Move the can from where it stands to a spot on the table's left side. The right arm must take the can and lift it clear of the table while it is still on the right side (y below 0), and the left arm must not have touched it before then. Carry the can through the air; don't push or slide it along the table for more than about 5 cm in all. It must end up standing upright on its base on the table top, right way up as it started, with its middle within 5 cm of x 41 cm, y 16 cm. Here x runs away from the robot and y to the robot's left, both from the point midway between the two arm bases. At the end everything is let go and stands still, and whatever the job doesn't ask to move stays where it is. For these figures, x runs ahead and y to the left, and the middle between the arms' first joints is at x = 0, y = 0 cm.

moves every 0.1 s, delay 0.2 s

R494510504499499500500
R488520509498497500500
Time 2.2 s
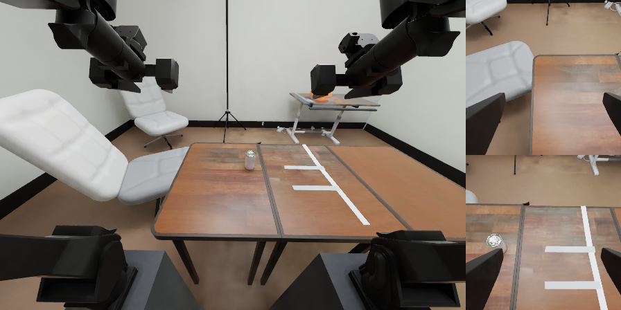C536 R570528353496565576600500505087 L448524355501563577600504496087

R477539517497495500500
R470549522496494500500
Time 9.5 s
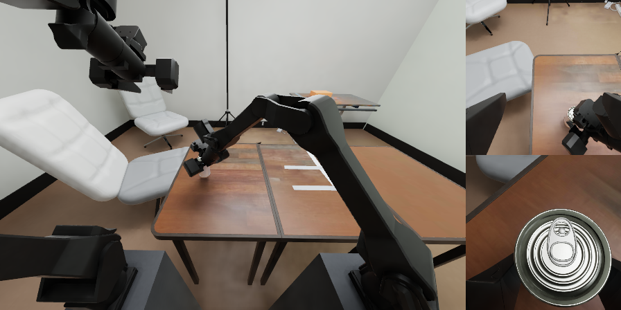C536 R467608368455579542569502572048 L448524355501563577600504496086

R500511499
R500508500
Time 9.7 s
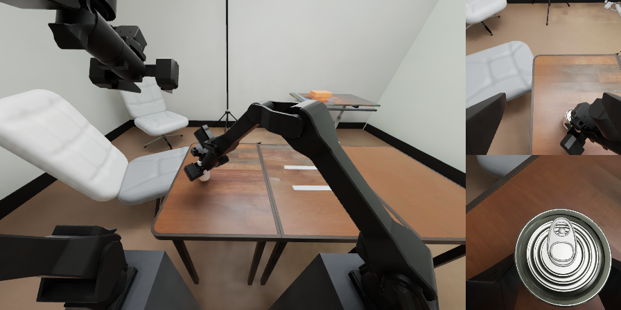C536 R467612367454579541569502573048 L448524355501563577600504496086

R501504500
R501502500
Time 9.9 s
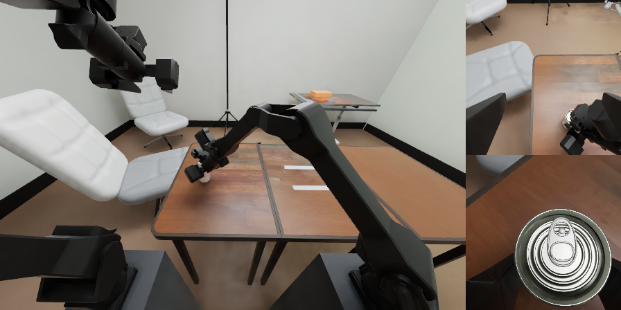C536 R467614367454579541569502573048 L448524355501563577600504496086

hold
hold
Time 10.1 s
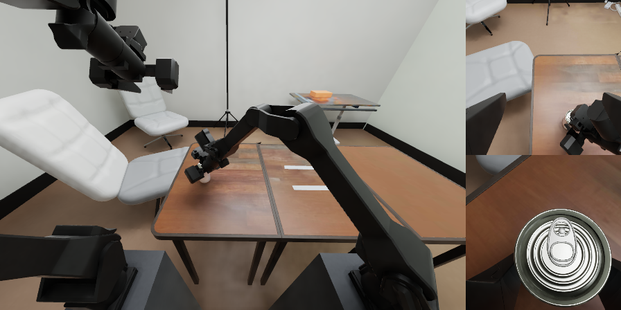C536 R467615367454579541569502573048 L448524355501563577600504496086

hold
R500500499499500500540
R500498499499500500540
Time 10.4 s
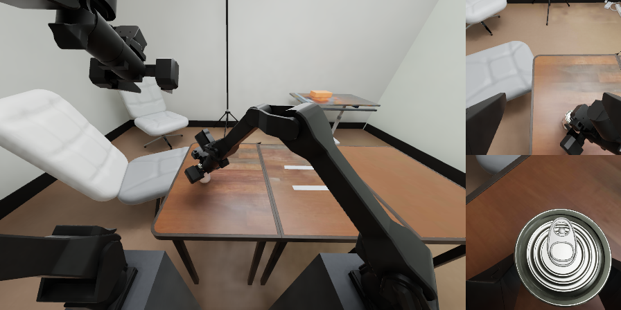C536 R467615367454579541569502573048 L448524355501563577600504496086

R502496498500500500530
R504495497500500500508
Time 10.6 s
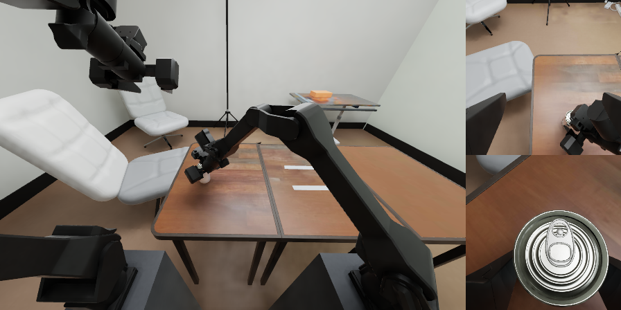C536 R467615367454579541569502573067 L448524355501563577600504496086

R510485490
R515475484
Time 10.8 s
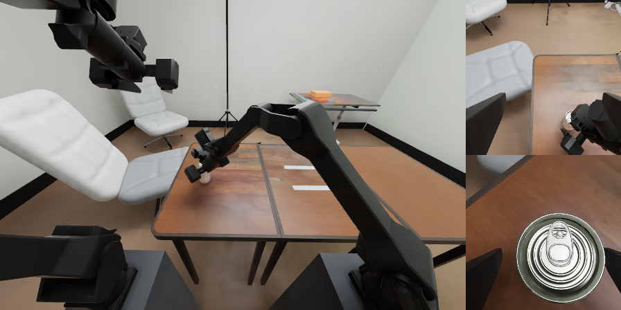C536 R467614367454579541569502573088 L448524355501563577600504496086

R520467479
R523463477
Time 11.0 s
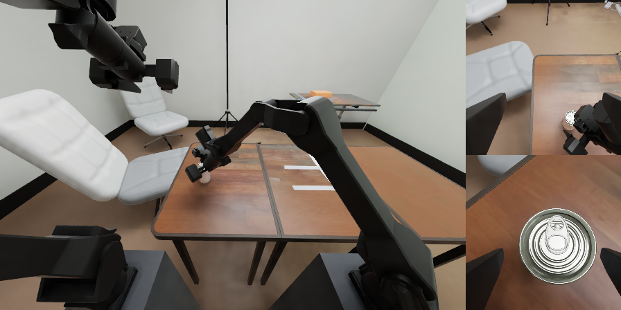C536 R469610365454579541569502573086 L448524355501563577600504496086

R520469479
R516476483
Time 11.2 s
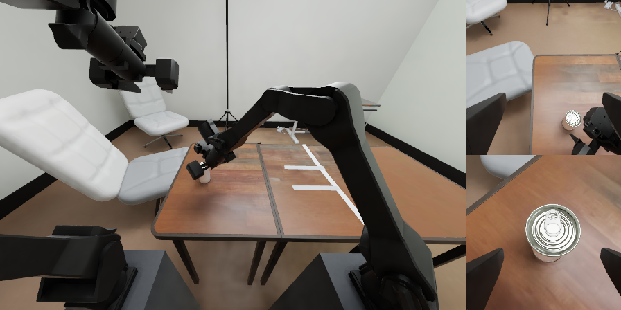C536 R473602361454579541569502573086 L448524355501563577600504496086

R509488491
R503497497
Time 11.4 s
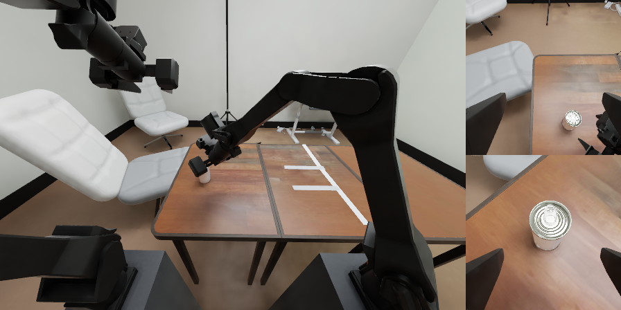C536 R477596357454579541569502573086 L448524355501563577600504496086

hold
hold
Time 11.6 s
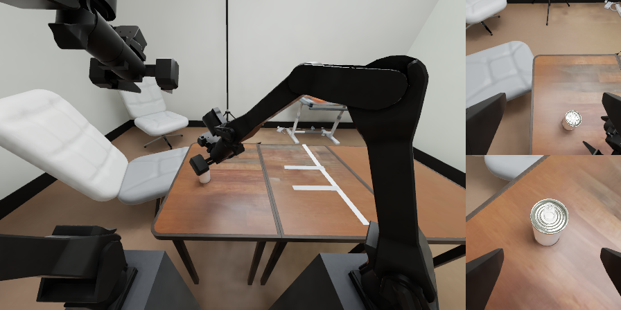C536 R478593356454579541569502573086 L448524355501563577600504496086

hold
hold
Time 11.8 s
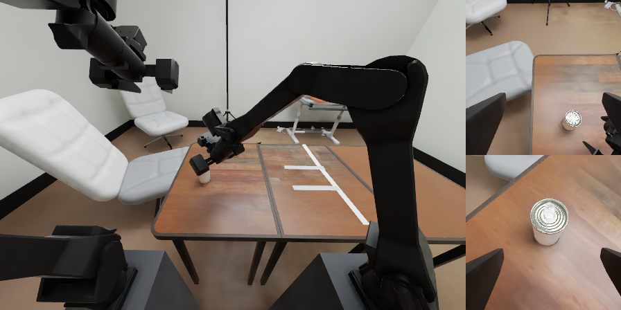C536 R478593356454579541569502573086 L448524355501563577600504496086

hold
hold
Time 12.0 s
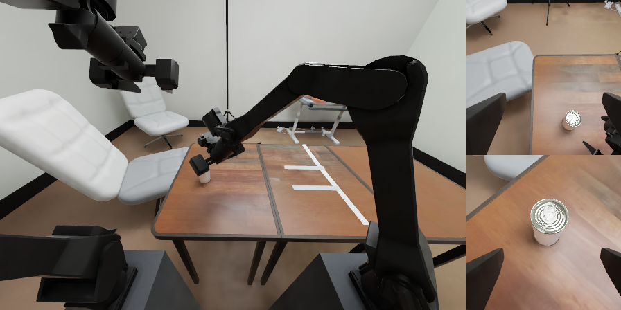C536 R478593356454579541569502573086 L448524355501563577600504496086

hold
hold
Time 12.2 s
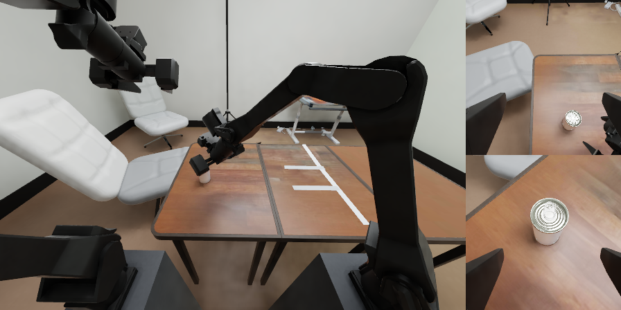C536 R478594356454579541569502573086 L448524355501563577600504496086

hold
hold
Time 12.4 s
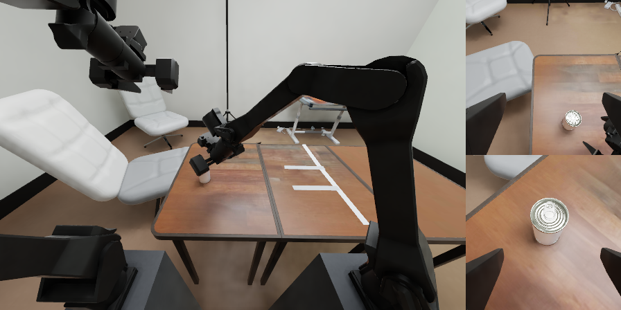C536 R478594356454579541569502573086 L448524355501563577600504496086

hold
hold
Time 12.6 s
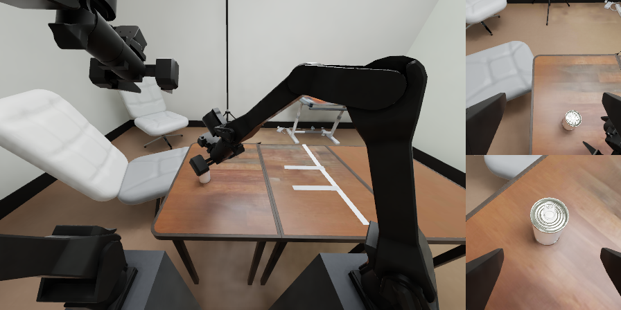C536 R478594356454579541569502573086 L448524355501563577600504496086

hold
hold
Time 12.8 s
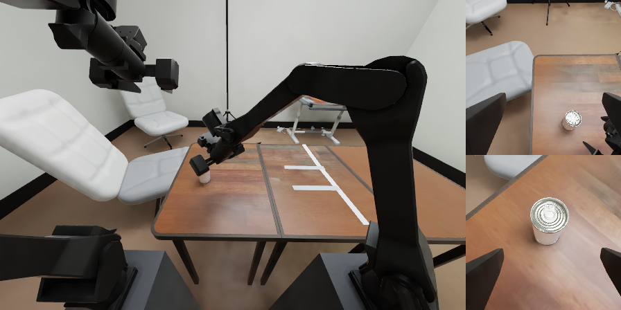C536 R478594356454579541569502573086 L448524355501563577600504496086

done
